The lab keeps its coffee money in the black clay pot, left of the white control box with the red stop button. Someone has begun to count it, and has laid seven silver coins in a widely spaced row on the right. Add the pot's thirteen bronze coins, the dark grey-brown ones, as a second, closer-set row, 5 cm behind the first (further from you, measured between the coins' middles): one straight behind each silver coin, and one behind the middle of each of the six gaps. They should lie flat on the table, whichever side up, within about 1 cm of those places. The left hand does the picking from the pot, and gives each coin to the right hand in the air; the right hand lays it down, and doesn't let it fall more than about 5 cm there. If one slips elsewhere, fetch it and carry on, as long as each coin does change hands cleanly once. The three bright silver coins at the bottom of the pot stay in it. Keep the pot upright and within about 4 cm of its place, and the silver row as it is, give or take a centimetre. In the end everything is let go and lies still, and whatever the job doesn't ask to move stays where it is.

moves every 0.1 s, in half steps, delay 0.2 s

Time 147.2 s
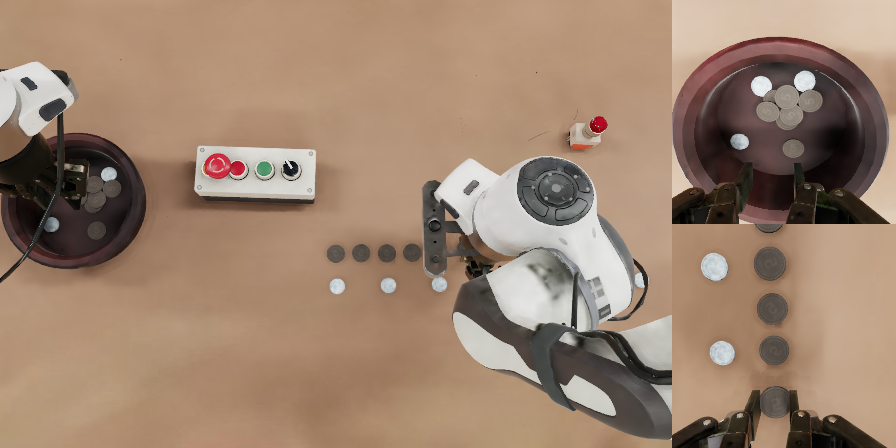C579 R557717281500600500499500600028e590564213 L410698296500597478600500500038e359566224

R502494496
R502494496
R502494496
R502500496 L510514485508486502500
R501506498 L519528471514472503500
R502510496 L522542464523462503500
R502514496 L521548459527456505500
R502518496 L511548461528454503500
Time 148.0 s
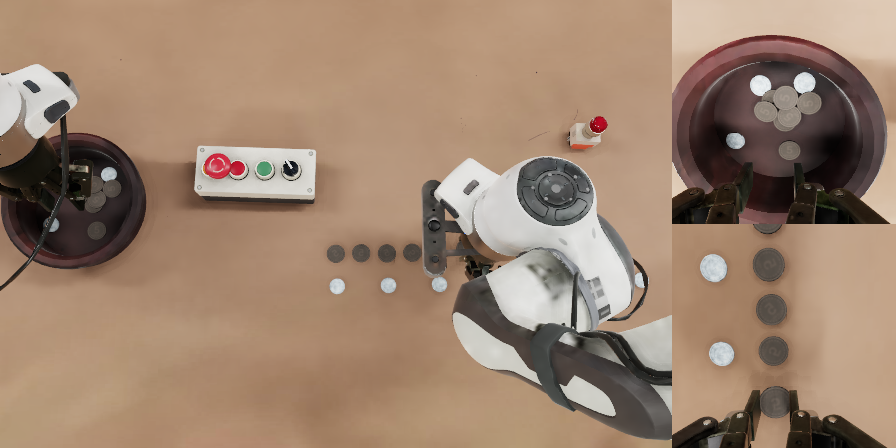C579 R557717281500600500500500600028e590564213 L412699295500598480600501508038e360566223

R502520496 L503542468530454504500
R502522496 L496538478524464501500
R500522496 L490532484518472500500
R500522496 L490528488513480497500
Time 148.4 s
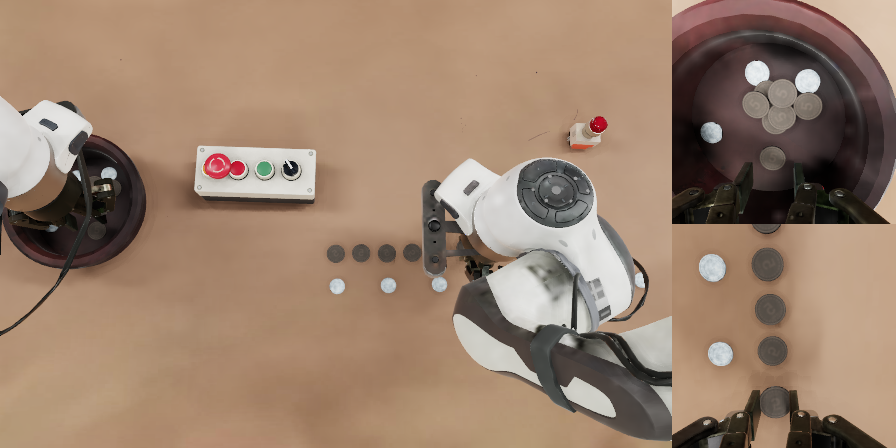C579 R557717281500600501500499600028e590564213 L415709290499600494595503532038e363566222

R500522496 L490526493510486498500
R502522496 L493524496510490498500
R502524496 L496522496507494499500
R501524498 L497522496505496498500
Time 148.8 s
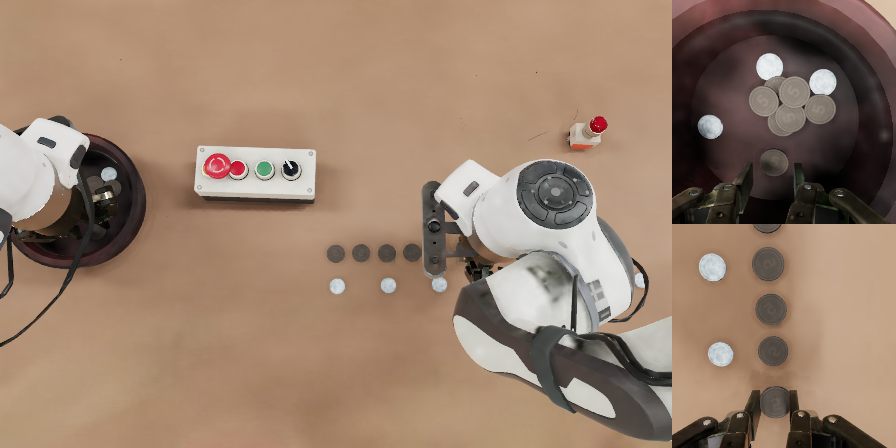C579 R557718281500600501500499600028e590564213 L415712289499600498592502539038e364567221

R498518499 L498518495505496498500
R498514499 L497514496505496498500
R499508502 L497512496505496498500
R498506504 L497510496
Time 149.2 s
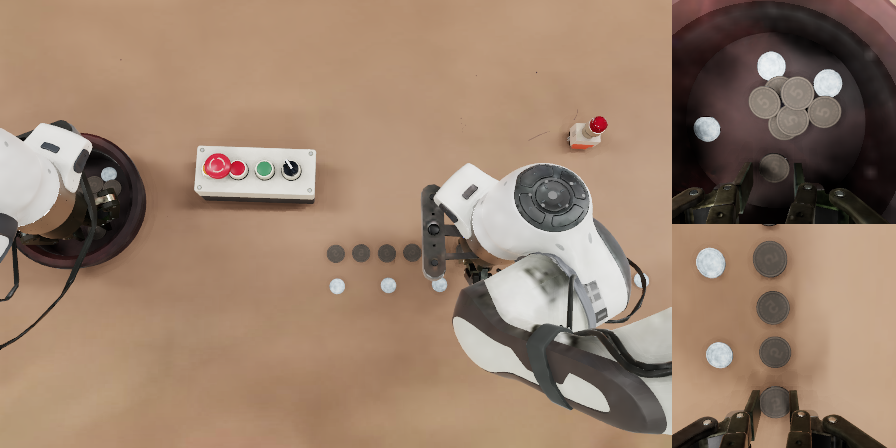C579 R557720281500600500500500600028e590565215 L414715289499600498592502540038e365567222

R498504504 L497508496
R498506504 L497508496
R498506504 L499508497
R499506502 L499508497
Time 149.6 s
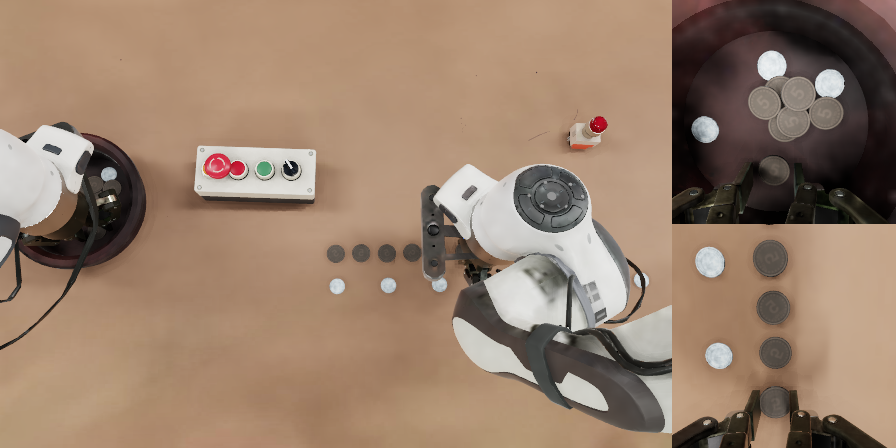C579 R557721281500600500500500600028e590565216 L414716289498600499591502541038e365568223

R499504502 L499508497
R498502504 L497508496
R498500504 L496508498
R498500504 L498508499
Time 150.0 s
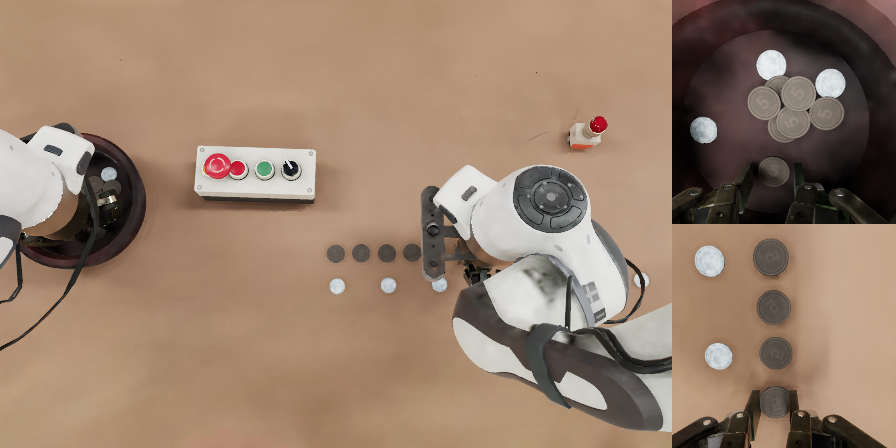C579 R558721280500600500499500600028e589565216 L414716289498600499591502541038e365568223

R498500504 L499506497
R498500504 L499504497
L499504497
L499504497
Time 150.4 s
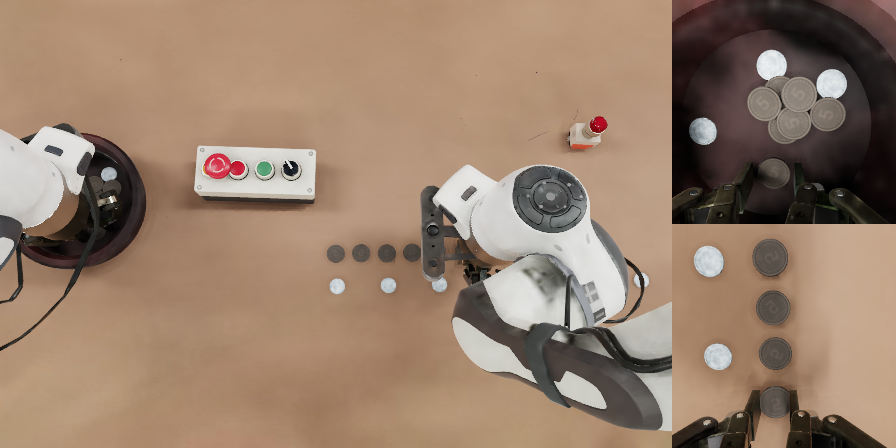C579 R557721281500600500499500600028e589565216 L414717289498600499591502541038e366568223

L497504496
L496502494
L496502494
L496502496
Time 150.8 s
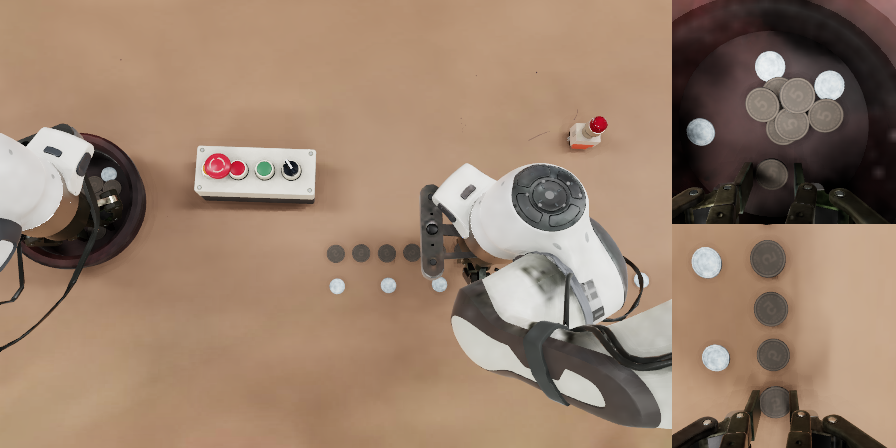C579 R557721281500600500499500600028e589565216 L415717289499600500591501541038e366568223

L496502496
L496502496
L496502496
L496502496
L496502496
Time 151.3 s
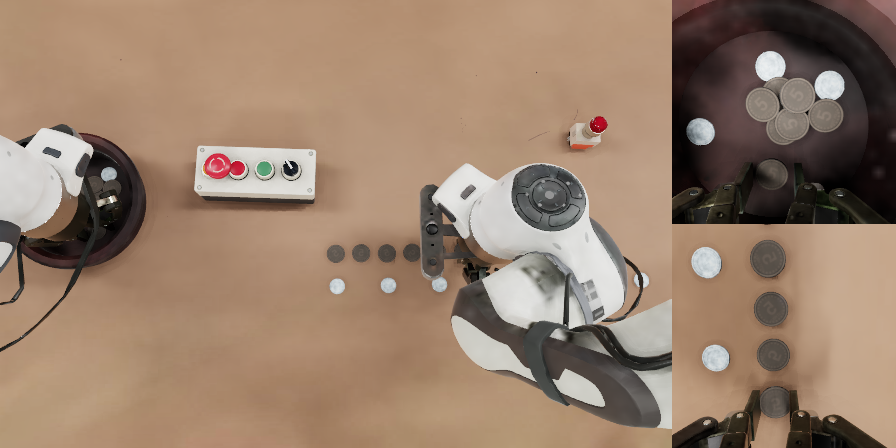C579 R557721281500600500499500600028e589565216 L415717289500600501591500541038e366568223

R501498498500500500514 L496502496500500500462
R501498498500500500510 L496502496500500500462
R501498498500500500510 L496502494500500500462
L491504491497500501473
